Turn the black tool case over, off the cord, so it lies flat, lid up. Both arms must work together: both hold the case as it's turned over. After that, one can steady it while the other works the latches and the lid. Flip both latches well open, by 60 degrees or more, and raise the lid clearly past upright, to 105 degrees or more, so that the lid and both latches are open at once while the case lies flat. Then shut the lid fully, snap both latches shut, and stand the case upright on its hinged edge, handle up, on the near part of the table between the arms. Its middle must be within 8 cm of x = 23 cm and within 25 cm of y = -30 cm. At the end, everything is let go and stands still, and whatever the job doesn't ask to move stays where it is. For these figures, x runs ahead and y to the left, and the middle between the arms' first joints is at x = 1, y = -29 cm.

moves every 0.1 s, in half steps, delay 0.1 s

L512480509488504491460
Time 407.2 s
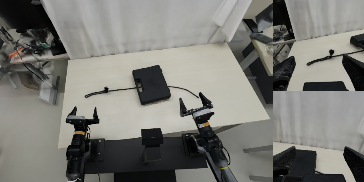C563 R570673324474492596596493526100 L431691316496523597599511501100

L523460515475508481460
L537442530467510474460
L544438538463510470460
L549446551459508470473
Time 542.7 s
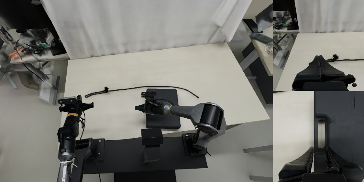C563 R520717323504595531600497496025 L425679327488543590599500513000

R492486506504494504500 L498502494
R492486506504496504500 L498502494
R492486506504496504500 L498502496
R492486506504494504500 L498500496
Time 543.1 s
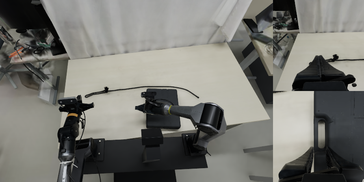C563 R520717323504595531600497496025 L425679327488543590599500513000

R492486506504494502500 L498500496
R492486506504494502500 L498500496
R492486506504494504500
R492486506504496504500
R492486506504496504500
R492486506504494504500
R492486506504494502500
R492486506504494502500
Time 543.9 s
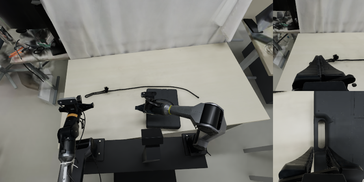C563 R520717323504595531600497496025 L425679327488542590599499514000

R492486506504496504500
R492486506504496504500
R487514517506496502500
R485542527506496502500
R485542527506496504500
R484544529504496506500
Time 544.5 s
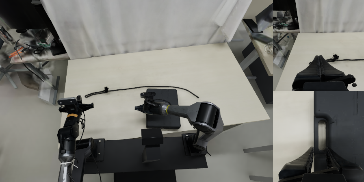C563 R520720324506595531600495496025 L425679327488543590599499514000

R487540527504496506500
R487540525504496504500
R489534523504496504500
R491526522504496504500
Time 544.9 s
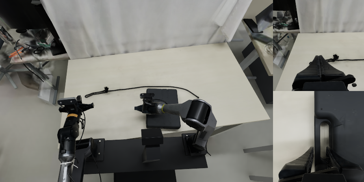C563 R519730327506595531600495495025 L425679327488543590599499514000

R491518520504496504500
R491508516504496504500
R491504514504494504500
R493504514504494504500
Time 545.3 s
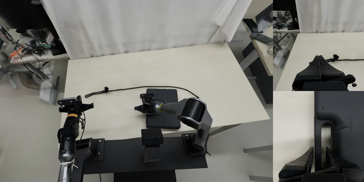C563 R519735329506595531600495495025 L425679327488543590599499514000

R493506514504496504500
R493508514504496504500
R493508514504496504500
R493502512504494504500
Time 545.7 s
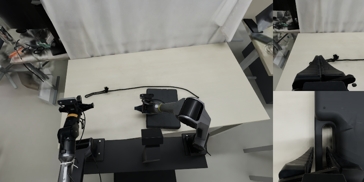C563 R519737330505595531600496495025 L425679327488543590599499514000

R495498510504496502500
R498494508
R498494508
R498494508
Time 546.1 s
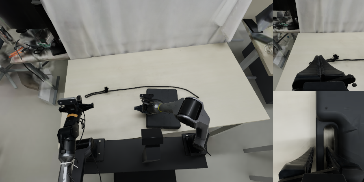C563 R518738330504595532600497495025 L425679327488543590599499514000

R498494506
R496492506502494502500
R496492506502494502500
R496492508502494502500
R496492508
R498492506
R498492506
R498492506
R498492506
R498492506
R498492506
R498494506
R498494504
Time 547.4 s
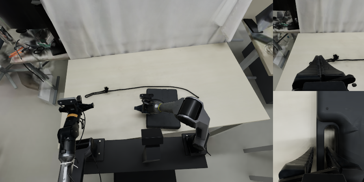C563 R518738331503595532600498496025 L425679327488543590599499514000

R500494504
R500494504
R500494504
R500494504
R500494502
R500494502
R498496502
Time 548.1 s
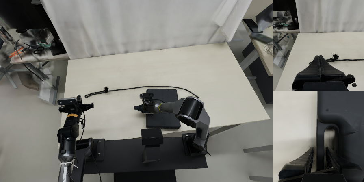C563 R518738331503595532600498497025 L425679327488543590599499514000

hold
hold
R498498500502500500474
R498498500502500500474
R500498500500500500486
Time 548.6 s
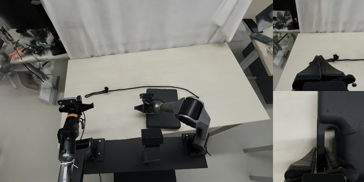C563 R518738331503595532600498497015 L425679327488543590599499514000

R498498500500500500486
R498498500500500500486
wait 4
R504470498497500512490
R508440498495498526490
R508414500498498538490
R502398504502496544490
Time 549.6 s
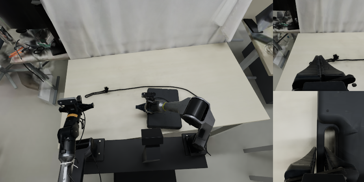C563 R520733331496595530600506497015 L425679327488543590599499514000

R490396507510496547490
R480398509514496549490
R465396514518500549490
R457390518520502547490
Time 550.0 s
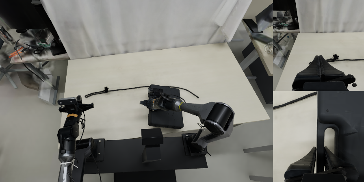C563 R521719331475591532596528496015 L425679327488543590599499514000

R445390519520502549490
R439392521522502549490
R431398520521504551490
R425398518521504553490
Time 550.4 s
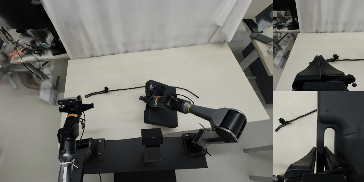C563 R515706332457581539587548496015 L425679327488543590599499514000

R421400514519504555490
R421400508517504557490
R424404502515502557490
R426406498513500559490
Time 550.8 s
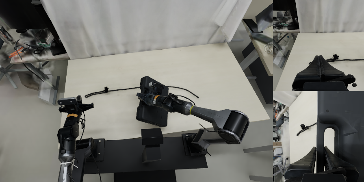C563 R506697333441568545574567496015 L425679327488543590599499514000

R432408497513500561490
R434410497513500563490
R438414491513496561490
R441420487513494561490
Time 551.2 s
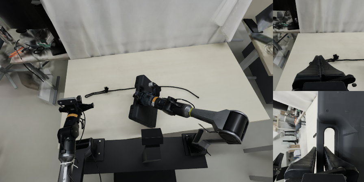C563 R498690333428550548555583496015 L425679327488543590599499514000

R447428485509496561490
R449432483509496563490
R453434482509496563490
R455436482509496565490
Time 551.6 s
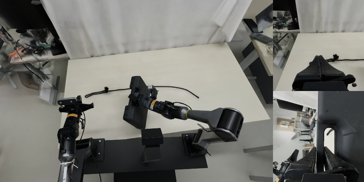C563 R491687330418532548535594497015 L425679327488543590599499514000

R453446486511496565490
R451454487511498565490
R464470492510498549490
R480476497508500532490
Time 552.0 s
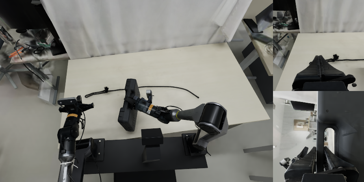C563 R485689327412512547513599498015 L425679327488543590599499514000

R492478500505500522490
R496486500503500514490
R496494498501500510490
R496500498500500508490
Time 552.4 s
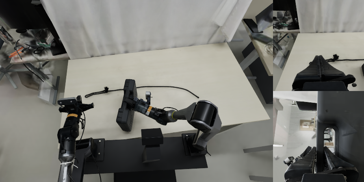C563 R483689327412505547506600500015 L425679327488543590599499514000

R496504498
R496510498500500504490
R498516498498500500490
R498522498
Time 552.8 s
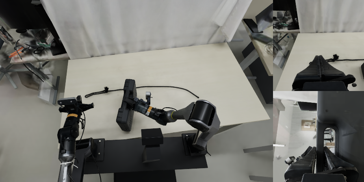C563 R483689327412503547504600500015 L425679327488543590599499514000

R498522498
R498520498
R498522498
R498522498
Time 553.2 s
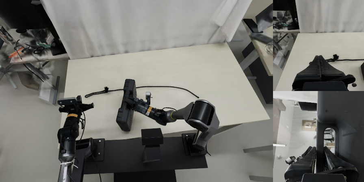C563 R483689327412502547503600501015 L425679327488543590599499514000

R498522498
R498522498
R498520498
R498522498496500496490
R498522498
R498522498
R498522498
R498520498
R500510500498500498514
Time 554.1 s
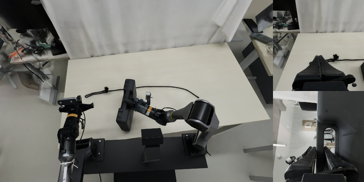C563 R483689327412502547502600501015 L425679327488543590599499514000

R500502500500500498513
R500502498500500498510
R500506498
R517514489498500494500
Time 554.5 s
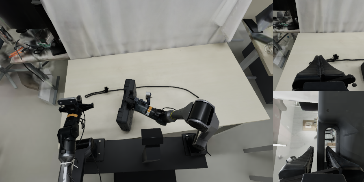C563 R483689327412501547502600501025 L425679327488543590599499514000

R533520482496500492500
R543524474497500490500
R548526470495498490500
R556502493501504486500
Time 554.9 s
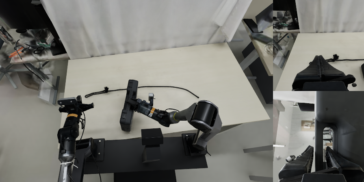C563 R488690325412504547504600500025 L425679327488543590599499514000

R563482515507512484500
R568456538515518483500
R569428554521522485500
R575412556525524487500
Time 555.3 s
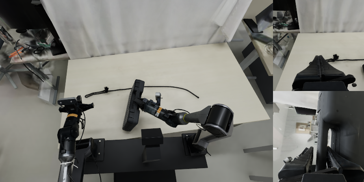C563 R499689327416513553516599501026 L425679327488543590599499514000

R577390554528524493500
R582372546534524498500
R584364540536524498500
R589362531536522498500
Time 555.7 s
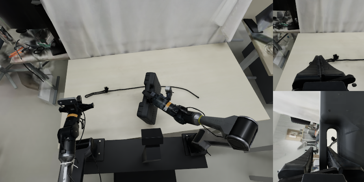C563 R513682335426520564530595505026 L425679327488543590599499514000

R593362523536522496500
R561388513532514502500
R528414505526506505500
R504430502522500509500
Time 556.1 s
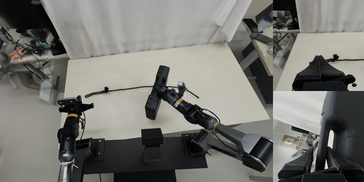C563 R526672338435519573537592509026 L425679327488543590599499514000

R496432502521500511500
R496428504521500513500
R496426504521500515500
R494426504521498517500
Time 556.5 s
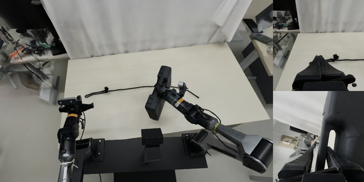C563 R528672338436521574540591509026 L425679327488543590599499514000

R494426504521498515500
R494426502521498517500
R494426504521500517500
R494426504521500517500
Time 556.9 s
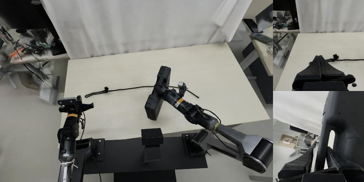C563 R527672338435521573540591509026 L425679327488543590599499514000

R494426504521500515500
R494426504521498517500
R494426504521498515500
R494426502521498517500
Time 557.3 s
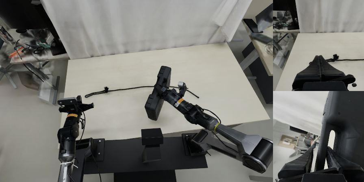C563 R528672338436521574540591509026 L425679327488543590599499514000

R494426504521500517500
R494426504521500517500
R494426504521500515500
R494426504521498517500
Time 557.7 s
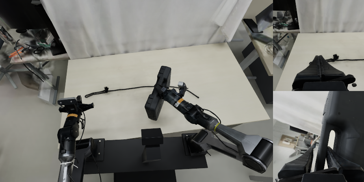C563 R528672338436521574540591509026 L425679327488543590599499514000

R494426504521498517500
R494426502521498517500
R494426504521500515500
R496426504521500515500
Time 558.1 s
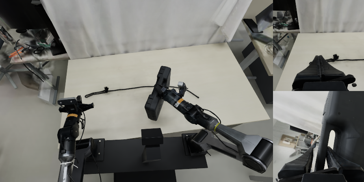C563 R527672338436521573540591509026 L425679327488543590599499514000

R496426504521500515500
R494426504521498517500
R494426502521498517500
R494426502521498517473
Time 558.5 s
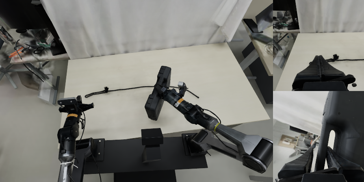C563 R528672338436521574540591509026 L425679327488543590599499514000

R494426504521500517473
R494428504521500515482
R496428504521500515486
R494428504521498517486
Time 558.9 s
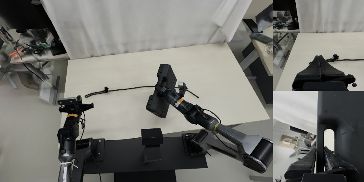C563 R528672338436521574540591509015 L425679327488543590599499514000

R494428502521498515486
R492428502521498515490
R494428504521498515490
R494428504521498515490
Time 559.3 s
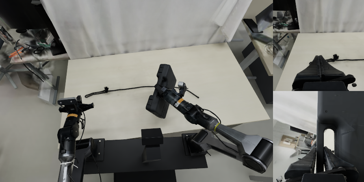C563 R527672338436521574539591509015 L425679327488543590599499514000

R494428502521498515490
R494428504523498513490
R494428504523500513490
R494428504523500513490
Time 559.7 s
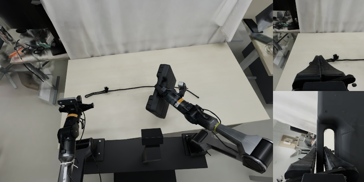C563 R527672338435521574539592508015 L425679327488543590599499514000

R494428504523498513490
R494428504521498515490
R494428502521498515490
R494428504521498515490
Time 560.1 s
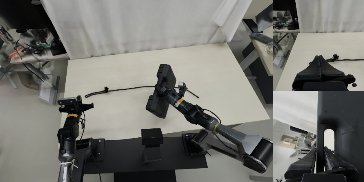C563 R527672338436521574540591509015 L425679327488543590599499514000

R494428504521498515490
R494428504521500515490
R494428504521500515490
R494428504523498513490
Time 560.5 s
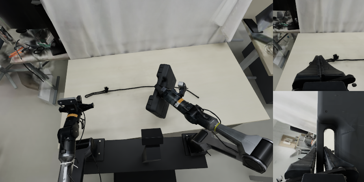C563 R528672338436521574539591509015 L425679327488543590599499514000

R494428504521498515490
R494428502521498515490
R494428502521498513490
R494428504523498513490
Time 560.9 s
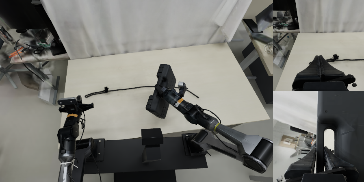C563 R527672338436521574539592508015 L425679327488543590599499514000

R494428504523498513490
R494426504523498515490
R494426504521500515490
R496428504521500515490
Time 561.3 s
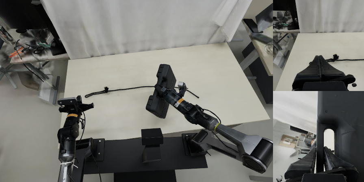C563 R527672338435521573540591509015 L425679327488543590599499514000

R496428504521500515490
R494428504521498515490
R494428502523498513490
R464436500517492519490
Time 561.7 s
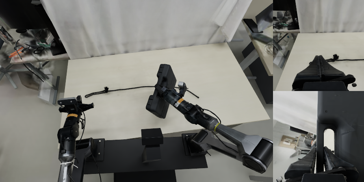C563 R528672338436521574539592508015 L425679327488543590599499514000

R436444499511488523490
R418448498507484528490
R410444497508486532490
R406438495508486536490
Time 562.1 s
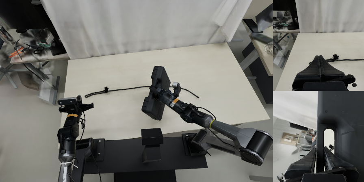C563 R519675337431523569537593506015 L425679327488543590599499514000

R408432493510486537490
R410432489508488538490
R411436485508488538490
R413440483508488538490
